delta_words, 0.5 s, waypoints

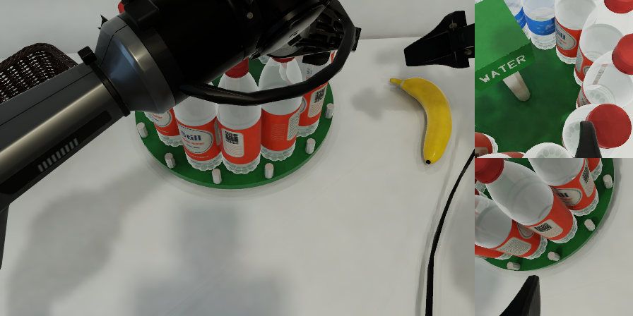R 231 336 359, -53 73 43, 83 34 44, 100. L 46 305 355, 19 75 64, 95 2 -30, 48. Camera 587, -3 84 54, 100 4 0

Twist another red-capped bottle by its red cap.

R right 0 tipaway 0 L left 1 down 29 away 15 ccw 14 close 1
